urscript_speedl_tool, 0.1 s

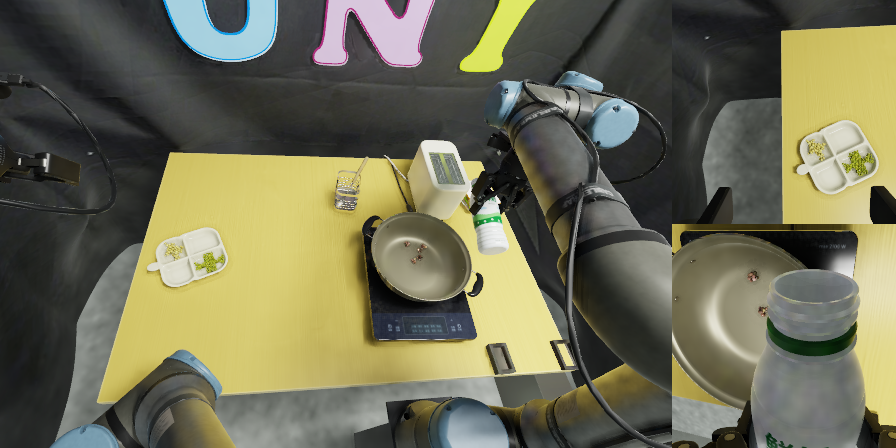R 426 586 470, -24 91 -32, 96 27 6, 62. L -401 421 344, -7 87 49, 100 4 7, 87. Camera 854, 9 82 57, 99 -12 0

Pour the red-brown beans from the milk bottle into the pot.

speedl(in_tool([0.041, 0.161, 0.037, -0.03, 1.17, -0.58]), a=5) # right
rq_move(192) # right
speedl(in_tool([0.000, 0.000, 0.000, 0.00, 0.00, 0.00]), a=5) # left
rq_move(0) # left
